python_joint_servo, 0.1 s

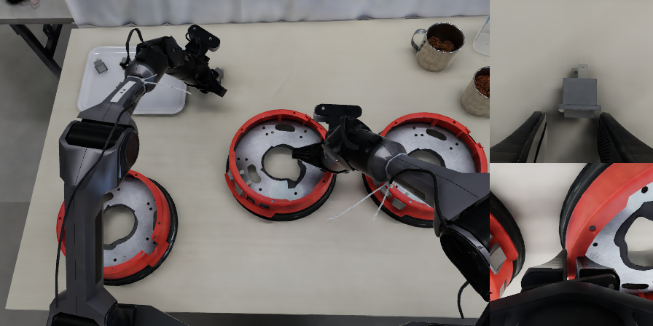R joints 35 110 -64 -16 37 50, 338 -104 63, 27 -2 -96, 5 100 0, 8. L joints -8 144 -112 -20 42 43, 560 173 16, 36 -27 -89, -61 -79 -1, 37. Camera 0 1 853, 38 8 -92, 6 -100 -7
right.servo_j([0.608, 1.916, -1.116, -0.284, 0.637, 0.881])
right.gripper.move(0.008)
left.servo_j([-0.137, 2.505, -1.962, -0.343, 0.740, 0.747])
left.gripper.move(0.037)

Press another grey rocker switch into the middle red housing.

right.servo_j([0.619, 1.933, -1.103, -0.286, 0.638, 0.884])
right.gripper.move(0.000)
left.servo_j([-0.147, 2.506, -1.971, -0.332, 0.741, 0.740])
left.gripper.move(0.036)
